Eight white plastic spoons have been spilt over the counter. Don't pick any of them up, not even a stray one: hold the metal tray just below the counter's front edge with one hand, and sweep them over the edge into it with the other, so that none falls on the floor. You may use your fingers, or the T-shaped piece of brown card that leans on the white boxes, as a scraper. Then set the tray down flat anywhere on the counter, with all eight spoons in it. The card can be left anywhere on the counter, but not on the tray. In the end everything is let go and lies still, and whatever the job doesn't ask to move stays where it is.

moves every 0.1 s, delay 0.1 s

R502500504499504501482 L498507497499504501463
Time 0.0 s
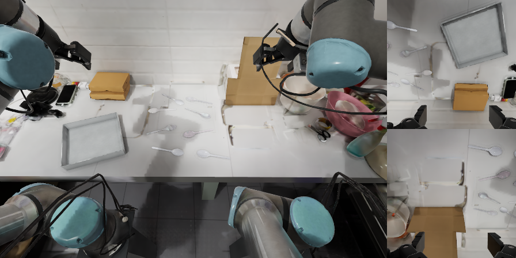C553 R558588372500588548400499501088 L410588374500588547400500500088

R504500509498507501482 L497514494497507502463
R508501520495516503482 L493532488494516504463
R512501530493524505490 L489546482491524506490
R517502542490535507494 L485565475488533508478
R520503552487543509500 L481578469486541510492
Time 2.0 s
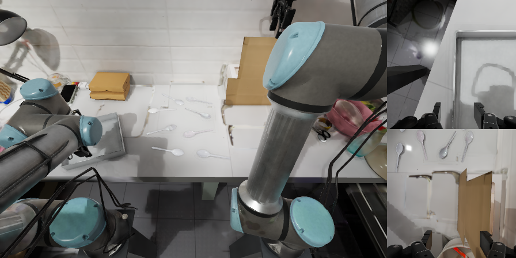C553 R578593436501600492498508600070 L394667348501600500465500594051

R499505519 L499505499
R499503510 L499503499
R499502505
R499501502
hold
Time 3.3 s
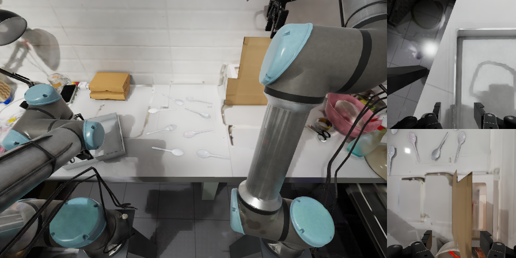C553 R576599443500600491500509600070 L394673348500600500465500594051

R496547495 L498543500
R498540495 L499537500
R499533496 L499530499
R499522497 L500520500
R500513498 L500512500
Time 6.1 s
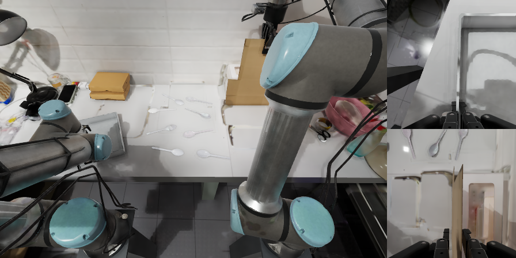C553 R575614441500600491499509600015 L393686348500600500465500594005

R500500500500500500492
hold
hold
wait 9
R500494494501500500497 L503492499502501501496
R500488488502500500497 L506484499505502503496
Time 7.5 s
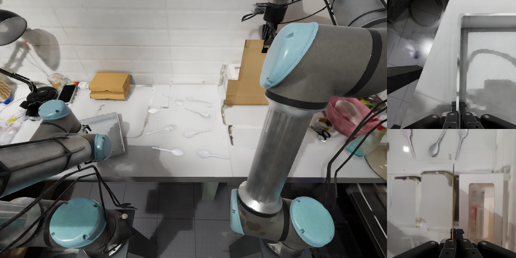C553 R575614441500600491499509600003 L393686348500600500465500594005

R496478477504500500497 L525477499508504503496
R492469469506500500497 L543473499510507504497
R471471469506501500497 L568478499508509503497
R450476471506501500497 L587485497506510502497
R430484477505501500497 L600492496503511501497
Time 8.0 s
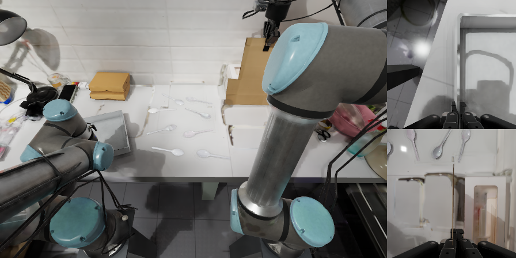C553 R573608435500600495499505600003 L403680348497600507469492595004

R417490481505500500497 L608496495502511500497
R410494484505500500497 L612498495501511500497
R406496486504500500497 L614499494500511500497
R404496486504500500497 L615500494500512500497
R403497487504500500497 L616499495500512500497
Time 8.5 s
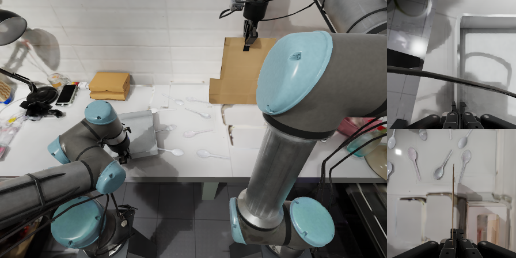C553 R549605430500600500499500600003 L434679347498600509480491598004

R403497488504500500497 L617499494501512500497
R403497489504500500497 L617499494501512500497
R404498496504500500497 L616500485501511500497
R405498502505501500497 L614500476501511499497
R409499513505501500497 L605501458501509499497
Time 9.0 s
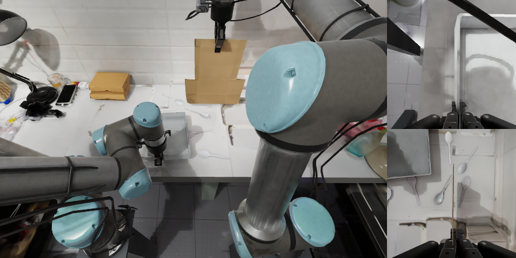C553 R517604427500600504499496600003 L472679345499600510493490599004

R412500523505501500497 L596502441501508499497
R418501535505500500497 L578503423502506500497
R423501544505500500497 L564503409502504500497
R431502553504500500497 L550503399502502500497
R438503559504500500497 L540504394502501500497
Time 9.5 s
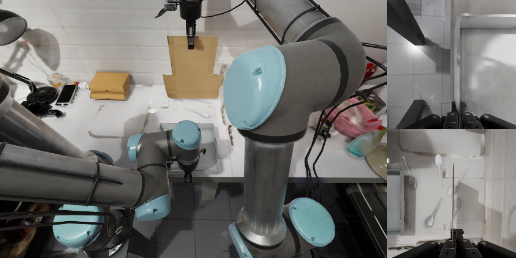C553 R492604436500600509500491600003 L497680325500599511500489599004

R445503560504500500497 L529508394504501500497
R451504560504500500497 L522512396506501500497
R462503549503500500497 L514517402508501500497
R471503538 L508522408510500500497
R482502524 L504526413512500500497
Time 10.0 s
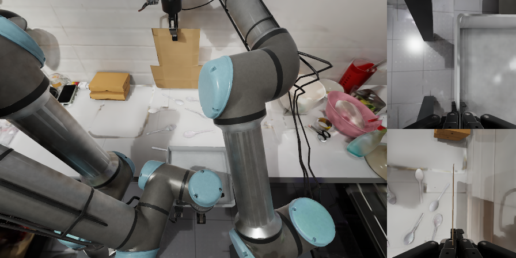C553 R478605452500599513499487599003 L505682297500599515501485599004

R489502514 L501529416513500500497
R494501507 L500535428512500499497
R497500503 L499540440511500499497
L500545459507500499497
L500550476505500499497
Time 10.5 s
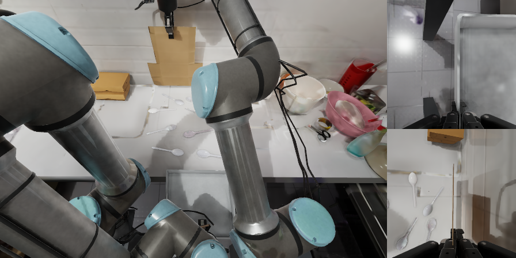C553 R475606456500599513499487599003 L506692273499596527500473596004

L500552490
L499553499
L499542507
L499530512
L499518511
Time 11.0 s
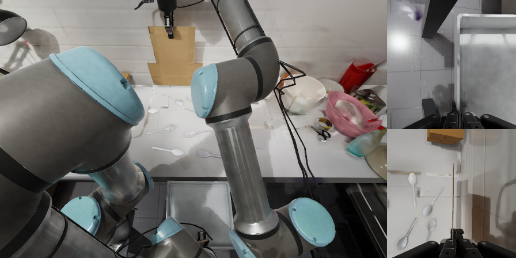C553 R474605457500599513500487599003 L506707270500595530500470595004

L500509509
L500505505
L500502503
hold
hold
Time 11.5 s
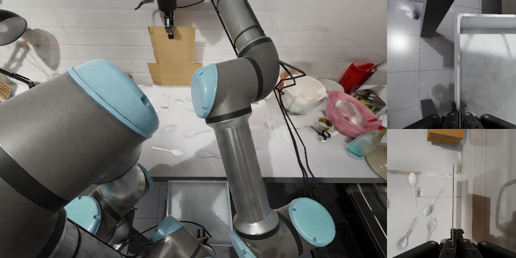C553 R474606457500599513500487599003 L506710272500595530500470595004

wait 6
R499509500 L501500502
R498517499 L502500504
R497525494 L502500504
R496530490 L502500503
R497526480
R498521472
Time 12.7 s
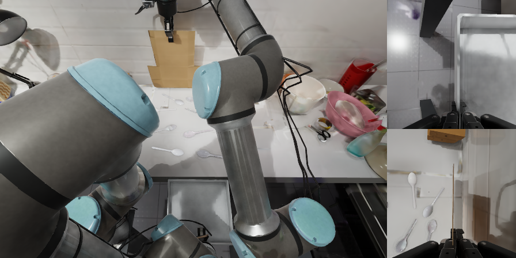C553 R474610456500599513500487599003 L506710273500595531500469595004

R499515459
R499510448
R500507439
R499505433
R500503430
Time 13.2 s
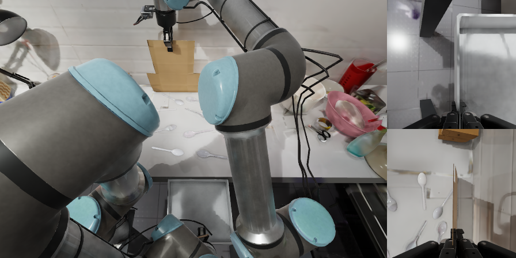C553 R473614443500599513500487599003 L506710273500595531500469595004

R500503428
R500503428
R500503428
R500502428
R500502428
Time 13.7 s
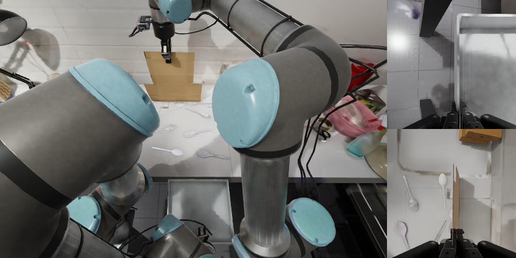C553 R473615420500599513500487599003 L506710273500595531500469595004

R500502429
R500502430
R500502442
R500502453
R500494472
